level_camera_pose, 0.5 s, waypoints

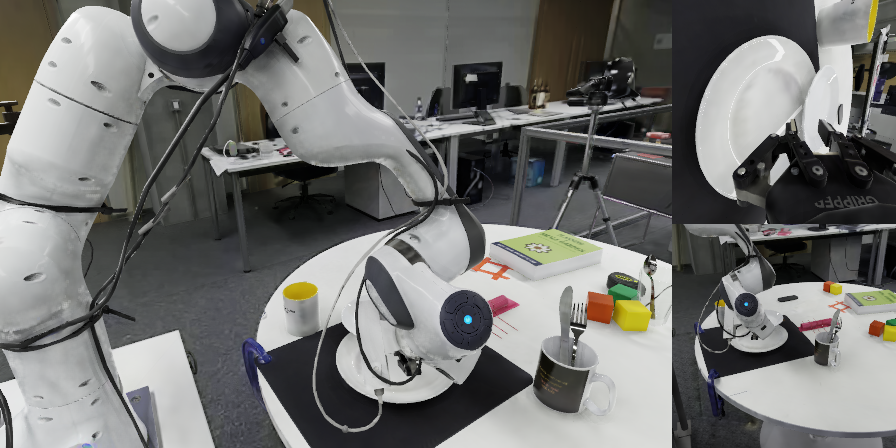R 98 508 670, -14 64 75, -9 -76 64, 36. Camera 577, -1 37 93, 100 4 0
R524627418486564575491424564036

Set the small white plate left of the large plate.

R525634424487560579491420560036
